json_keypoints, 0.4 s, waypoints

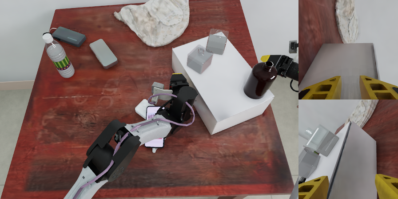R 603 -386 134, 62 77 -13, 46 -49 -74, 55. L 554 -53 92, 98 9 -16, 17 -4 99, 21. Camera 4 -14 847, 51 7 -86, 3 -100 -6
{"right": {"points": [528.2, -479.0, 149.6, 585.8, -368.0, 161.1, 619.8, -404.9, 105.9]}, "left": {"points": [436.1, -63.2, 112.0, 557.5, -53.5, 112.5, 550.6, -52.1, 72.2]}}

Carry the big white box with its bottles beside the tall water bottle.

{"right": {"points": [526.5, -468.3, 128.6, 580.3, -355.5, 140.6, 613.3, -389.2, 84.3]}, "left": {"points": [436.2, -73.4, 94.6, 557.5, -62.8, 96.8, 551.4, -62.1, 56.8]}}
